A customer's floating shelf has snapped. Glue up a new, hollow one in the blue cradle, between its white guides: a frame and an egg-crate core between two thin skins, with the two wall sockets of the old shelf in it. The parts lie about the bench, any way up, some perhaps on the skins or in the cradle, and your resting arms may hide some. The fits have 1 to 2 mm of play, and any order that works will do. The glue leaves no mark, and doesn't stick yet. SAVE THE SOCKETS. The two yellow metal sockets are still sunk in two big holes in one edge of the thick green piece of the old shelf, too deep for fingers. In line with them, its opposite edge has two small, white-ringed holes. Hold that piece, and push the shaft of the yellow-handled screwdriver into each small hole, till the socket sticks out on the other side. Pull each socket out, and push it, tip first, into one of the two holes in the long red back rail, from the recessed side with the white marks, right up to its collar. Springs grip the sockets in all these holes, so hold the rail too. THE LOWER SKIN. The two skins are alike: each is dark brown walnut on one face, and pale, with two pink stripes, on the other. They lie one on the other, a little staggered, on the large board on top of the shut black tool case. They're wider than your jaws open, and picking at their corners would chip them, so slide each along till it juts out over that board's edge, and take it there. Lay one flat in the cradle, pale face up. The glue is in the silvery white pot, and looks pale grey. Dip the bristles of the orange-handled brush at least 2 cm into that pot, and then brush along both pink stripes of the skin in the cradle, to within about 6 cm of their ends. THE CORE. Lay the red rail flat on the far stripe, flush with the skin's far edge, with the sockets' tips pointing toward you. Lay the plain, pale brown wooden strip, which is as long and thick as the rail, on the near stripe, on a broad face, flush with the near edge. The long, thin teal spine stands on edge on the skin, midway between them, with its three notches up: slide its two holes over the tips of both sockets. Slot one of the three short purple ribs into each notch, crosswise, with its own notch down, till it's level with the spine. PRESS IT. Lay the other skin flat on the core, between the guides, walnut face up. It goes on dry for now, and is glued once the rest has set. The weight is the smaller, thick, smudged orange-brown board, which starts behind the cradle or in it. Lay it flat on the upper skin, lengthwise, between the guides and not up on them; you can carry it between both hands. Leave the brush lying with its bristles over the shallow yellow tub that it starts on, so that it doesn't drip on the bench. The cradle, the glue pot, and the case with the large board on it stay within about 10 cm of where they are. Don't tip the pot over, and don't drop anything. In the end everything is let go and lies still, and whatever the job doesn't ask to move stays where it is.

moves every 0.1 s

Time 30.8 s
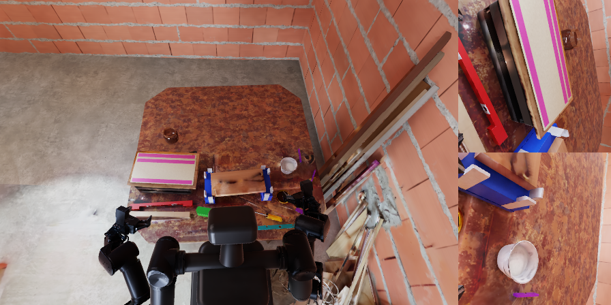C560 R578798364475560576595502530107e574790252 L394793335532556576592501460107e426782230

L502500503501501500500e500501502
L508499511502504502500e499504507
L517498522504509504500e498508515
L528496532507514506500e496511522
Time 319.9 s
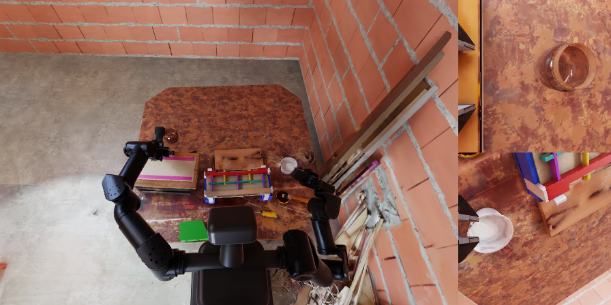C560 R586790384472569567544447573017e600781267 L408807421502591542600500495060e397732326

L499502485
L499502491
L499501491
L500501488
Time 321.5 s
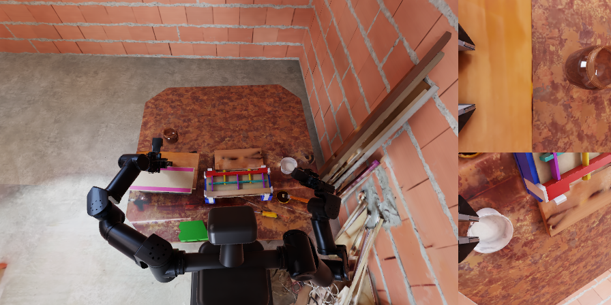C560 R586790384472569567544447573017e600781267 L407807405502591542600500495060e383733312

L500496498
L500490500
L500486502
L500484503
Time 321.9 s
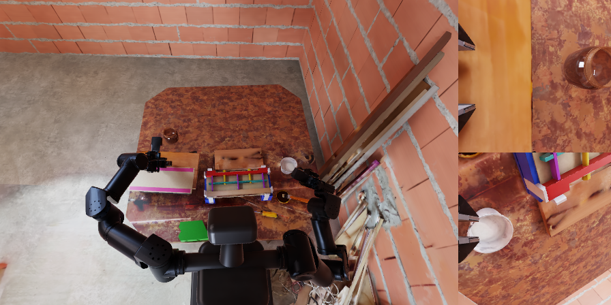C560 R586790384472569567544447573017e600781267 L407804405502591542600500495060e383732312

L500490502
L500496502
hold
hold
L499495497501498498493
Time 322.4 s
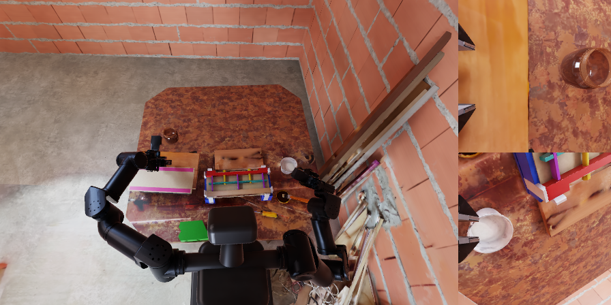C560 R586790384472569567544447573017e600781267 L407802405502591542600500496059e382731311

L497490494503495495493
L496493496502496496495
L497494494502496496491
L500492491503494494492
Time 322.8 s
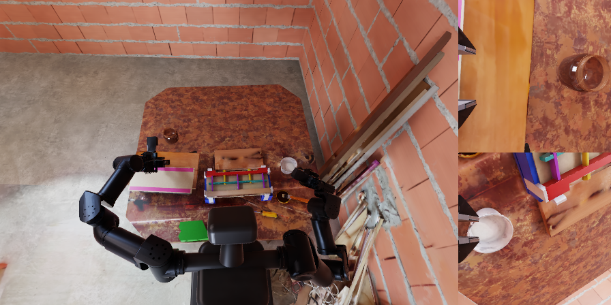C560 R586790384472569567544447573017e600781267 L407798402505589546600493502049e379731306

L496491490504493494494
L498493489504493493491
L500493488504492493492
L499494487504492493495
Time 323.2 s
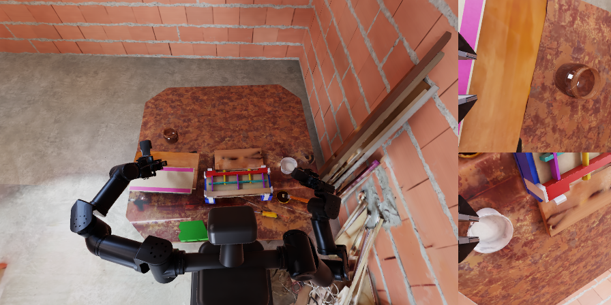C560 R586790384472569567544447573017e600781267 L406794398509585552598482513040e374730296

L500495487505492493491
L500496486505491492492
L502497486504492493495
L501498486504492494491
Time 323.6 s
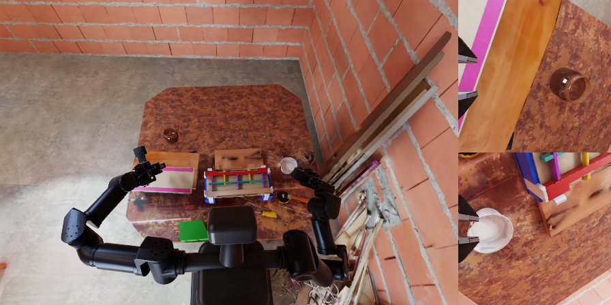C560 R586790384472569567544447573017e600781267 L407792394510579560593471523031e371727286

L503498486505491493492
L502500486504493493494
L503501486504493493500
L502500486505491493500
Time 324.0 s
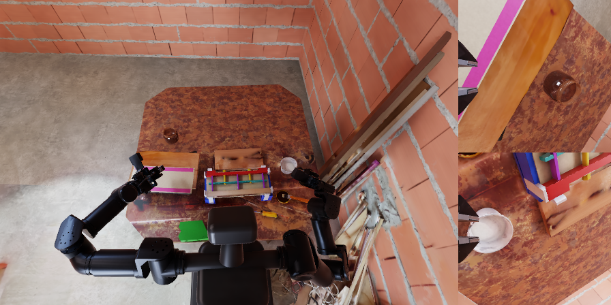C560 R586790384472569567544447573017e600781267 L408790389510573568586459531024e369724278

L504501485504492494500
L504502485504492494500
L505501485505491493500
L504502486504493494500
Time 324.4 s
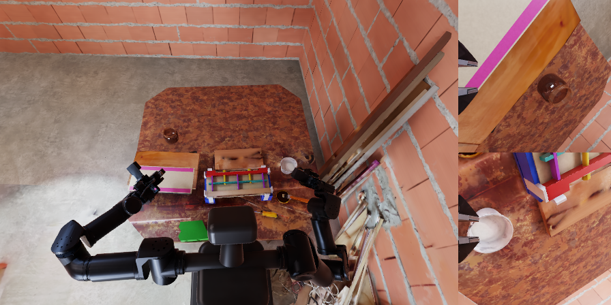C560 R586790384472569567544447573017e600781267 L409789384507566575577449538024e368722272

L504503486504493494500
L504502486506491493500
L505503486505492494500
L505504485504492494500
